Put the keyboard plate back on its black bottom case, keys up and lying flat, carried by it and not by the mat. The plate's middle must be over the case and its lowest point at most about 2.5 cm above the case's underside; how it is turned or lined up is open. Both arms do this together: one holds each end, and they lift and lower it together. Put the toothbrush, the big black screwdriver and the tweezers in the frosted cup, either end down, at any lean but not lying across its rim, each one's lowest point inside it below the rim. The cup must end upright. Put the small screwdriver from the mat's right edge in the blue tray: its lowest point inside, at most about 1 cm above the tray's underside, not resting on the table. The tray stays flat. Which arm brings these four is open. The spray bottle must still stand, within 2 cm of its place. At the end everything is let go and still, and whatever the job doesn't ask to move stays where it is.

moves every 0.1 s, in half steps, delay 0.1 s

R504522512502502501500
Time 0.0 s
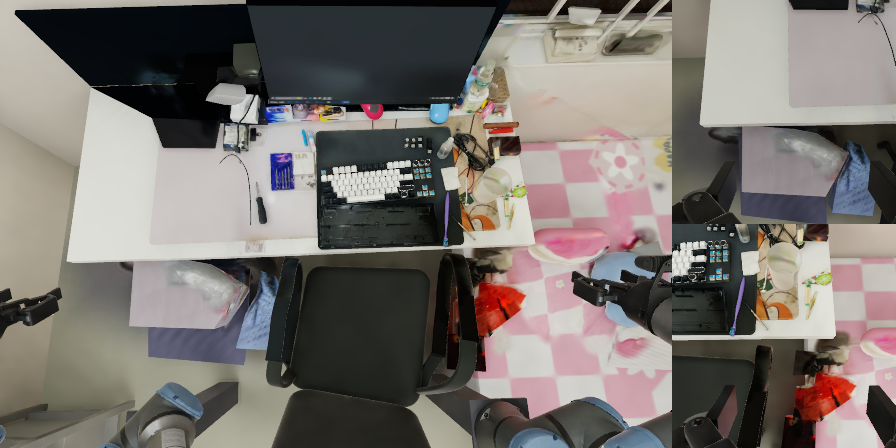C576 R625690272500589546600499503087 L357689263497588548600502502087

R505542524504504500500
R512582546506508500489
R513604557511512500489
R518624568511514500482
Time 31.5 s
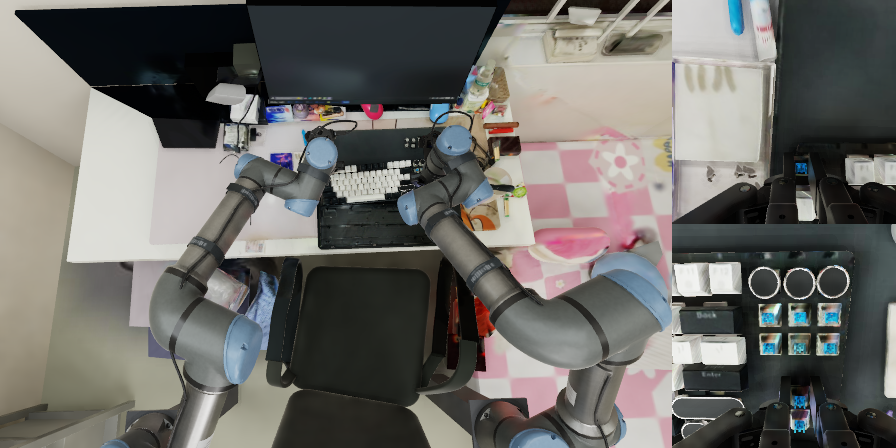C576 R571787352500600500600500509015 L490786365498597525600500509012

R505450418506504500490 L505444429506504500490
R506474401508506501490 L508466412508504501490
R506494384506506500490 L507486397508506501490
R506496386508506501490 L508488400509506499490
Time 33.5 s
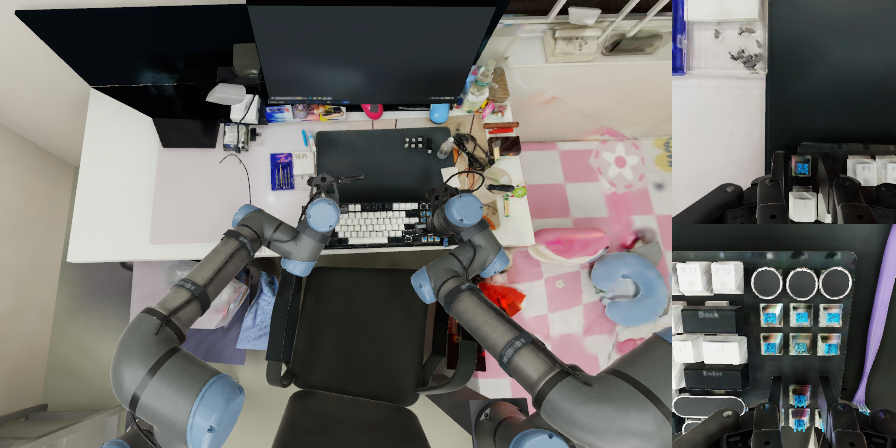C576 R572787315500600507600500504027 L492785333499594534600500504026

R500486500 L501486498
R500472500 L500474500
R513454521494504500500 L496448498
R525448540487508499500 L494432498
R545450575478512500500 L473410487
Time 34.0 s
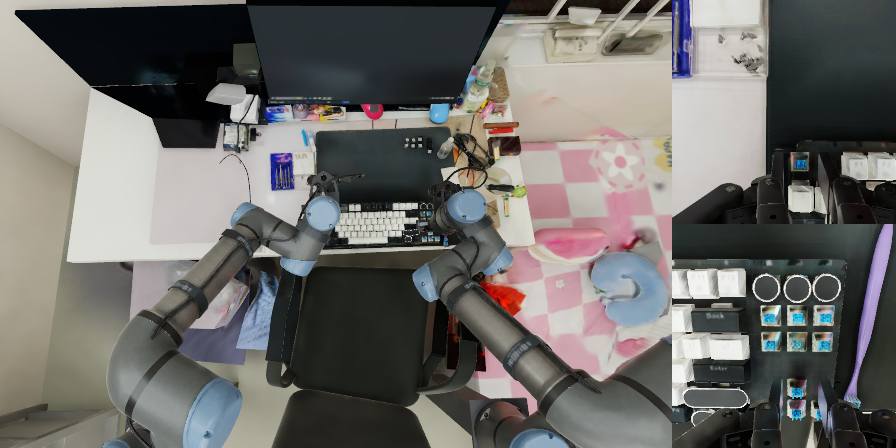C576 R573782317500600505600500502027 L492780332499594533600500503026

R557462592470514501500 L454402481
R565482604467516502500 L432408470
R564498602467516502500 L425424467
R545522570478512502500 L434448471
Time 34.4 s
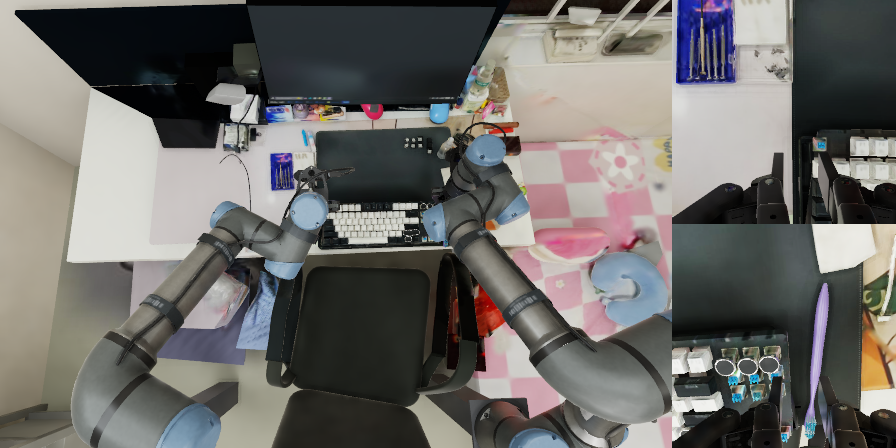C576 R585775336499599485600500492027 L482762328499594534600500503026

R528534544484508502500 L450460480
R510530513493502501500 L476482490
R504514506 L489492495
R500504500
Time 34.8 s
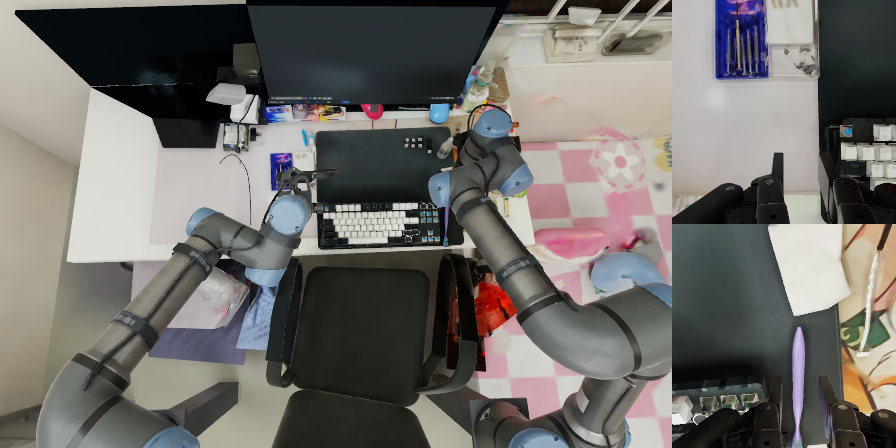C576 R588779341498598479599500489027 L476757325499594534600500503026

hold
hold
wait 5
R500476500
R500450500
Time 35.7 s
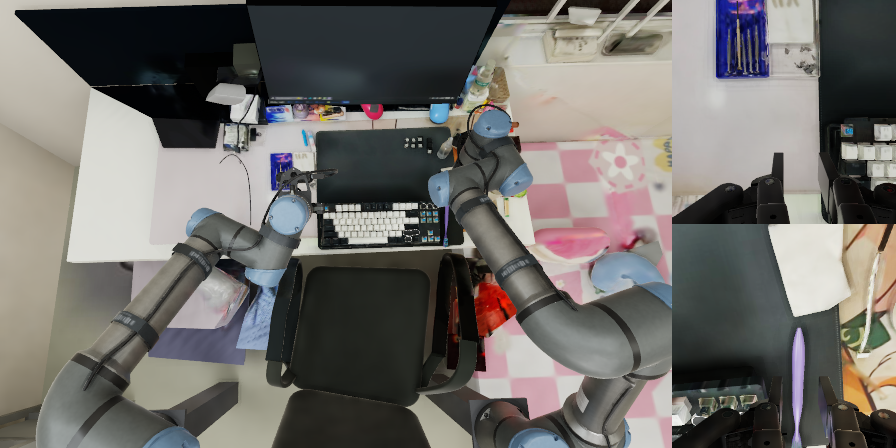C576 R588779341498598479599500489027 L476757325499594534600500503026

R500432500
R500430500
R501488498
R499540497
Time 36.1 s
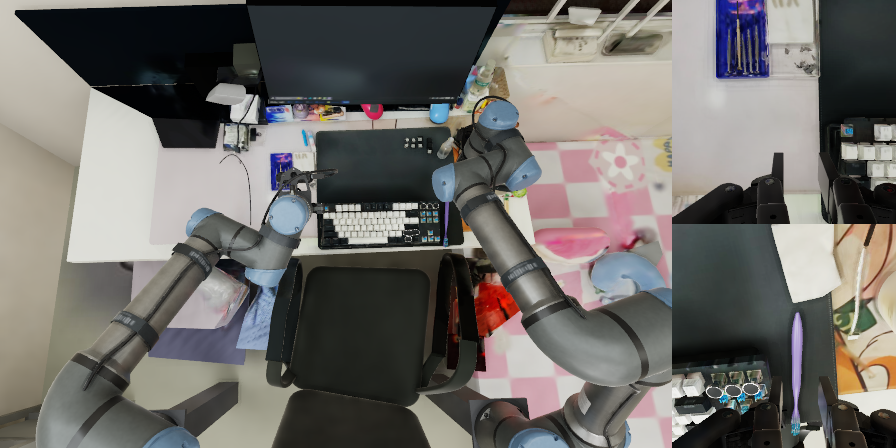C576 R588770341498598478599500489027 L476757325499594534600500503026

R500588496
R499596493
R499584493
R499568493
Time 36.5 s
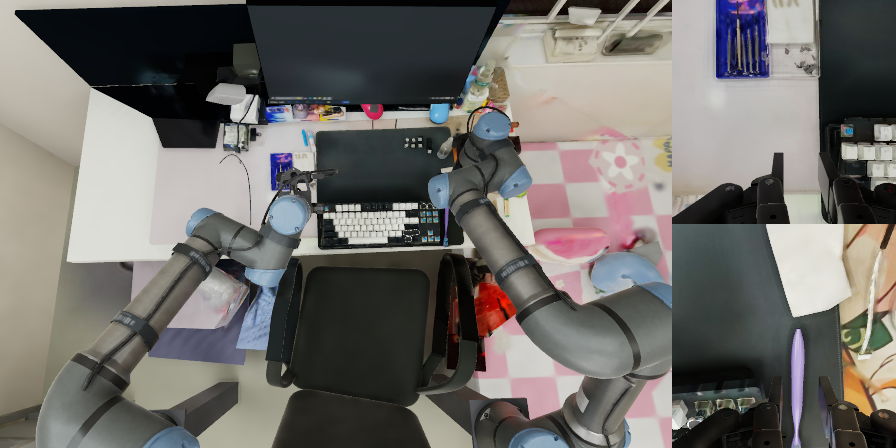C576 R588783341498598479599500489027 L476757325499594534600500503026

R498548495
R498538495
R498526495
R498520495
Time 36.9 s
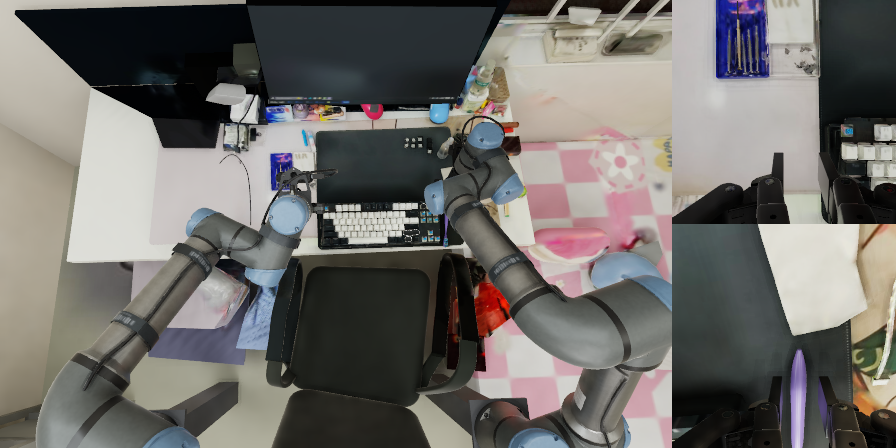C576 R588792340498598479599500489027 L476757325499594534600500503026

R497512497
R496504498
R498500499500500500474
R498500499500500500474
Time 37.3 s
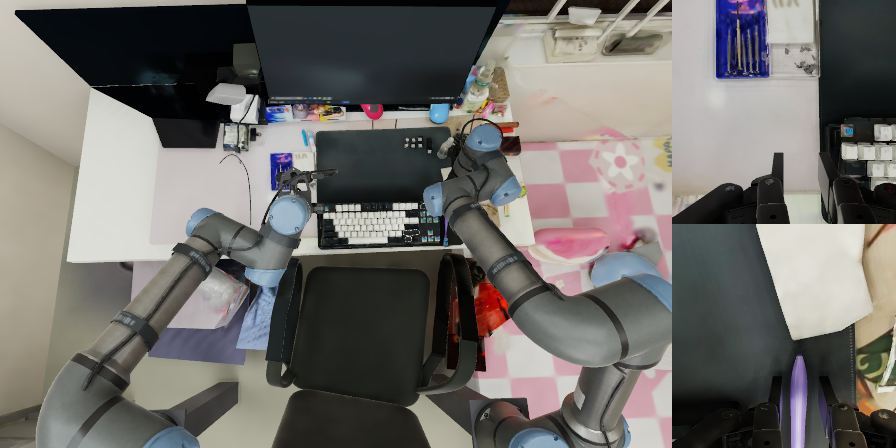C576 R588793340498598479599500489026 L476757325499594534600500503026

R498500499500500500475
R498500499500500500490
R498500499500500500490
R498500499500500500490
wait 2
R500478500503500499490
R500454500
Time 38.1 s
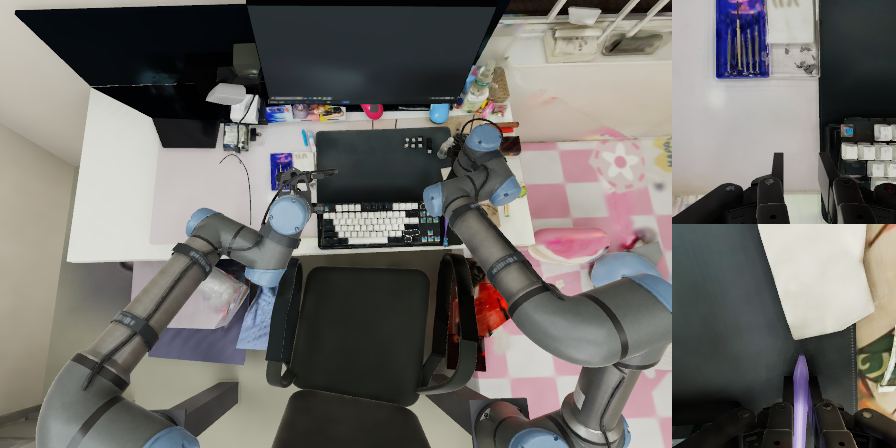C576 R588793340498598479599500489011 L476757325499594534600500503026

R506410507520496498490
R511382515534492497490
R520360525555486497490
R524354531566484497490
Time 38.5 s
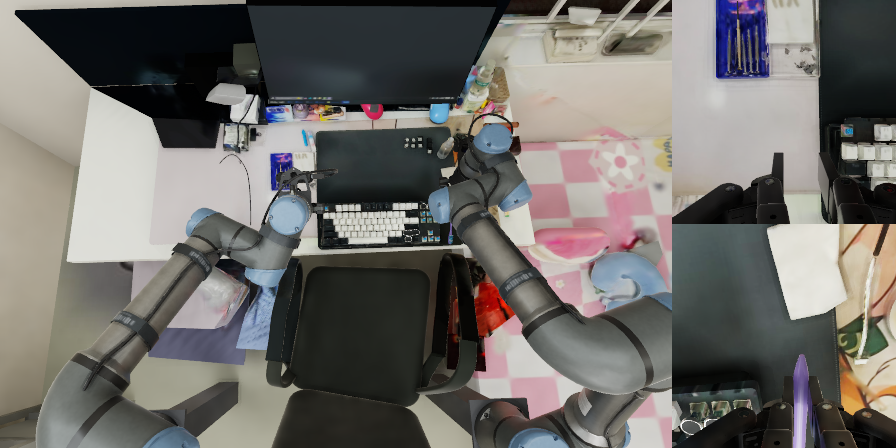C576 R589778341500600493600500492011 L476757325499594534600500503026

R529354535578480499490
R532352539582480499490
R538360544585480502490
R542362550588480506490
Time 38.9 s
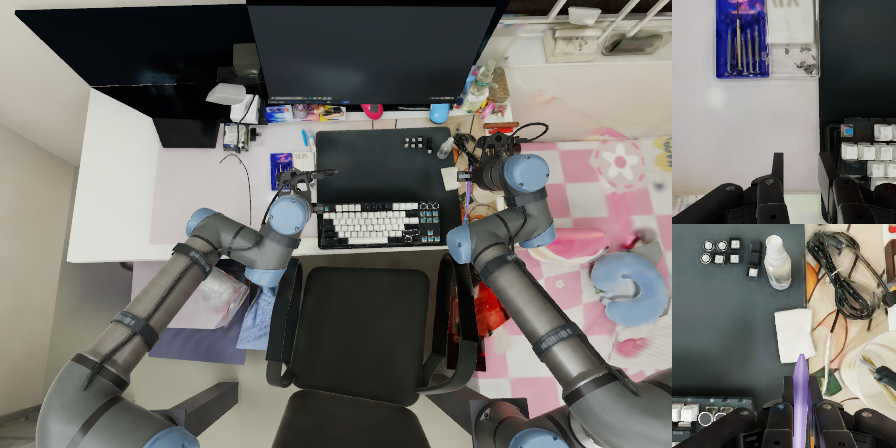C576 R595748349497589546600500506011 L476757325499594534600500503026

R555386557583480508490
R563404562578482510490
R559452556551488508490
R549488548528492505490
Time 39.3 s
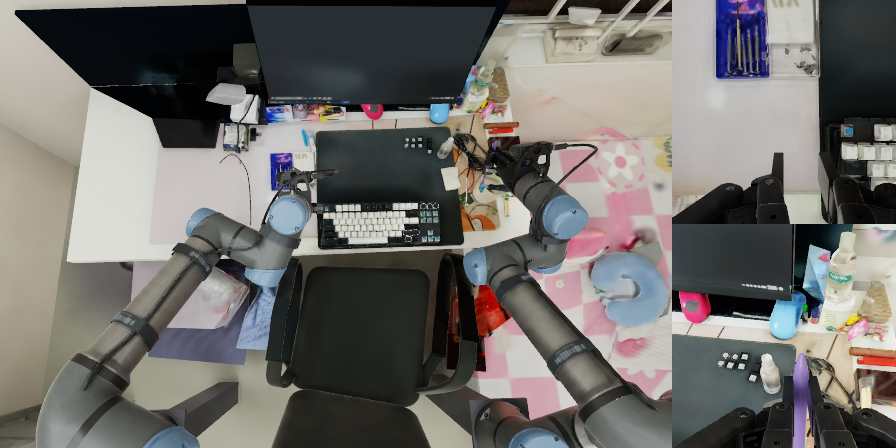C576 R604730360485556581598500518011 L476757325499594534600500503026

R530506527508498501490
R516502513
R504498500
R504500500
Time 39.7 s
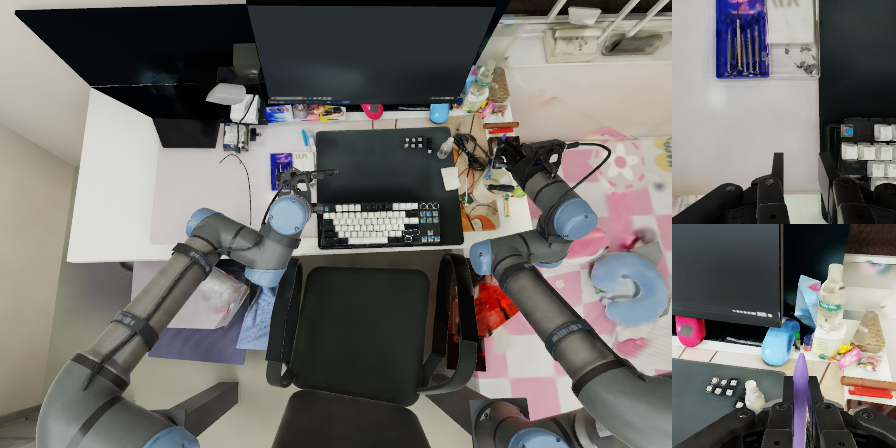C576 R608731363484553583598500519011 L476757325499594534600500503026

hold
R504498502
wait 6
R503520497
R507542494
R512576487
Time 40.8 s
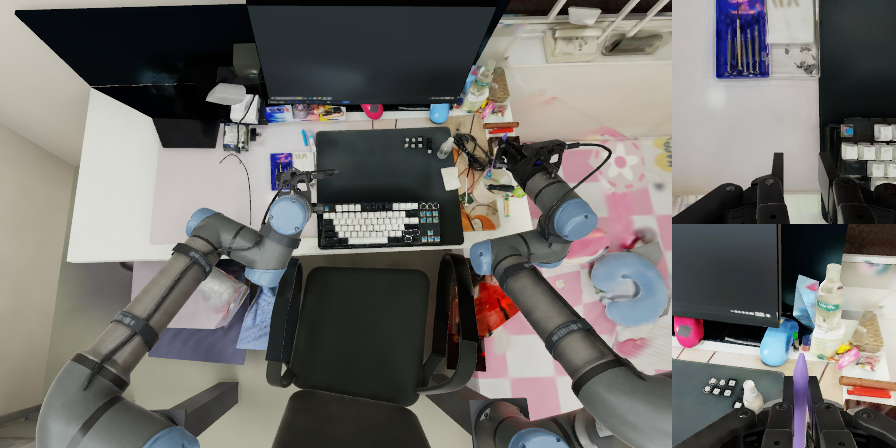C576 R609734363484553583598500519011 L476757325499594534600500503026

R512592486
R512590486
R509574489
R507554492
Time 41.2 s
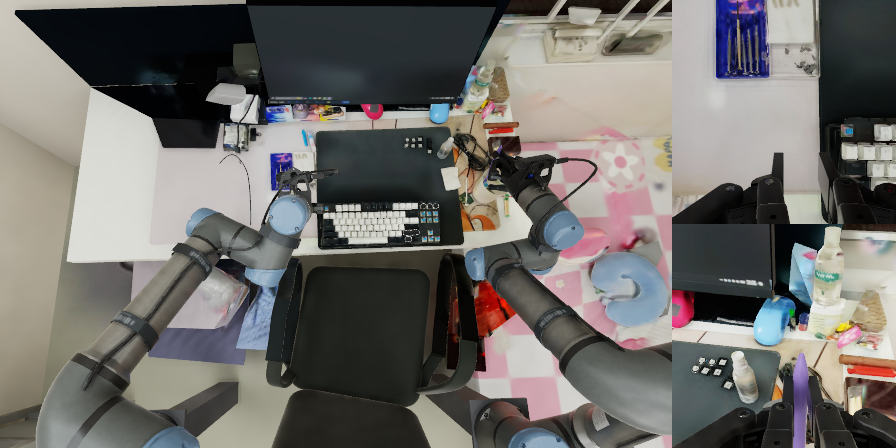C576 R611747361484553583598500519011 L476757325499594534600500503026

R506546491
R505532493
R502526494
R501514498500500500515
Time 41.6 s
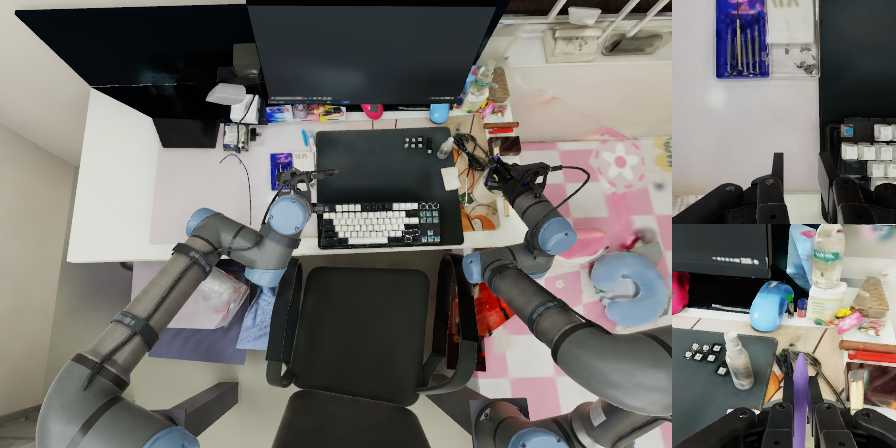C576 R612755359484553583598500519011 L476757325499594534600500503026

R499508497498500499515
R499502497498500499515
R498502499500500500505
hold
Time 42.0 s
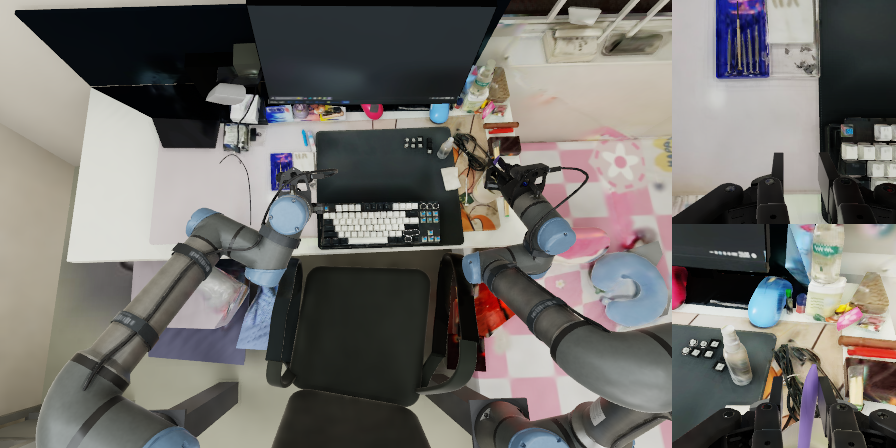C576 R612756359484553583598500518026 L476757325499594534600500503026

hold
hold
R500492483
R505478467498500499500
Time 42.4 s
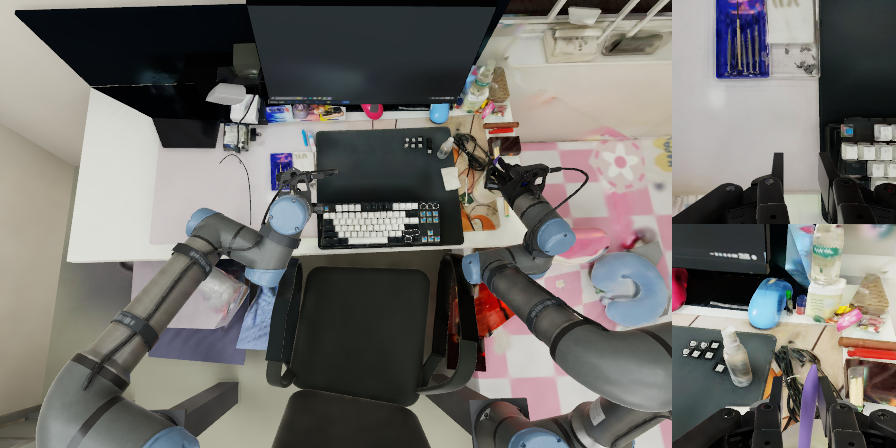C576 R612756359484553583598500518026 L476757325499594534600500503026

R510446437484500498500
R514422424468500493500
R515392415454498492500
R514380424450498490500
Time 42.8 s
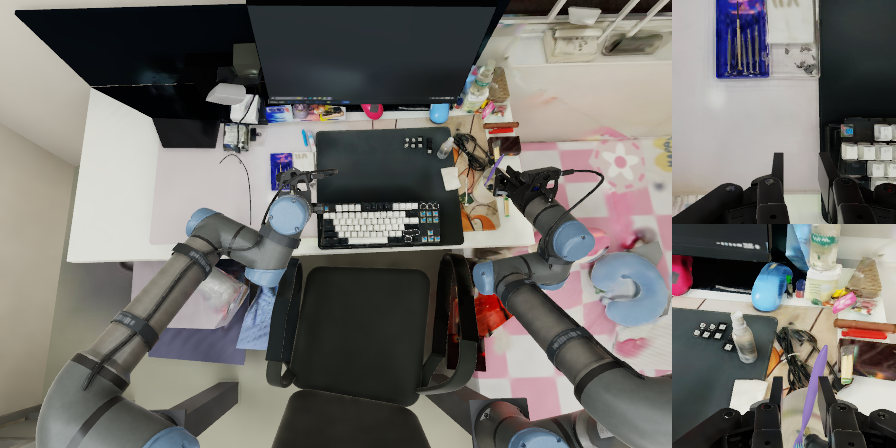C576 R614745346486567573598500518026 L476757325499594534600500503026

R509392445464500494500
R509416463480502496500
R504460484
R500478494
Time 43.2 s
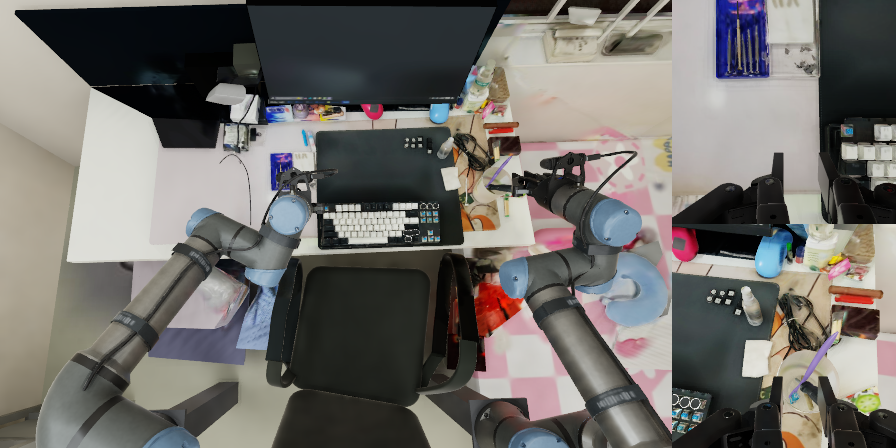C576 R616729338489579560598500518026 L476757325499594534600500503026

hold
hold
hold
hold
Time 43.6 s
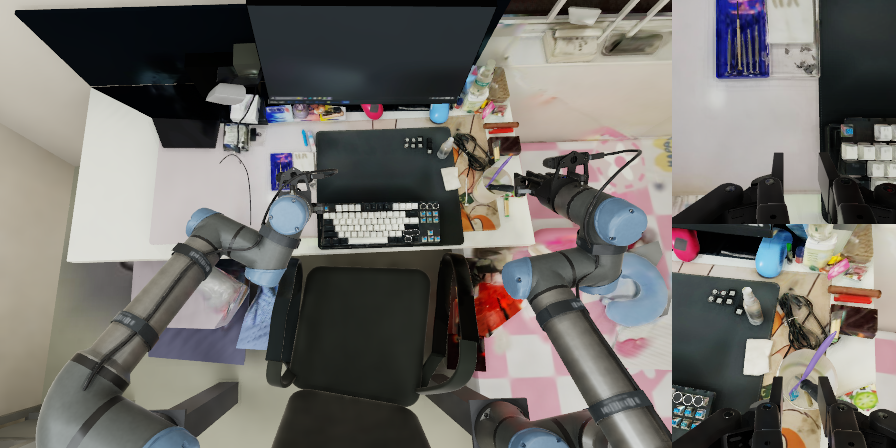C576 R616729338489579560598500518026 L476757325499594534600500503026

hold
hold
hold
hold
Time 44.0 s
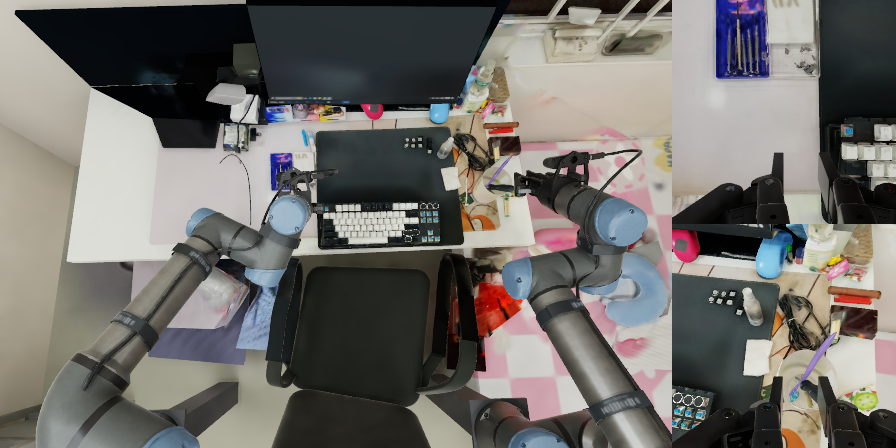C576 R616728338489579560598500518026 L476757325499594534600500503026

hold
hold
hold
hold
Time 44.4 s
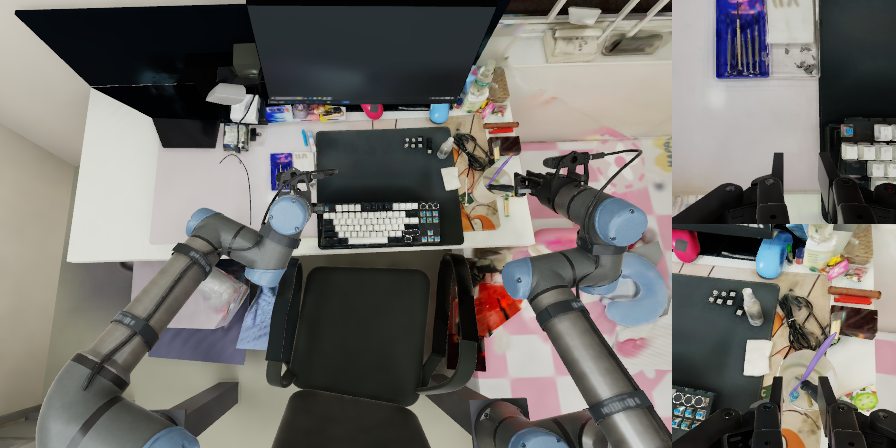C576 R616728338489579560598500518026 L476757325499594534600500503026

done
